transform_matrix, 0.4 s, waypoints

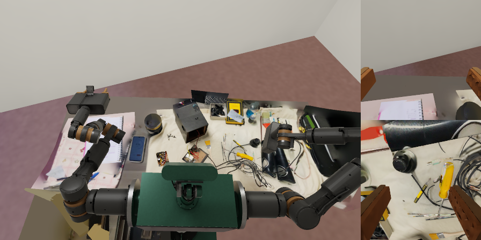R 352 -435 171, 18 -7 -98, -93 30 -20, 47. L 456 403 469, 93 2 -38, 2 -100 -1, 72. Camera -130 32 1237, 50 -1 -87, 2 -100 2
right matrix: -0.310 -0.933 0.184 0.352 -0.951 0.302 -0.067 -0.435 0.007 -0.196 -0.981 0.171; gripper: 0.047
left matrix: 0.377 0.023 0.926 0.456 0.002 -1.000 0.024 0.403 0.926 -0.007 -0.377 0.469; gripper: 0.072

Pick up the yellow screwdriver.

right matrix: -0.294 -0.956 -0.007 0.312 -0.956 0.294 -0.010 -0.394 0.012 0.003 -1.000 0.076; gripper: 0.046
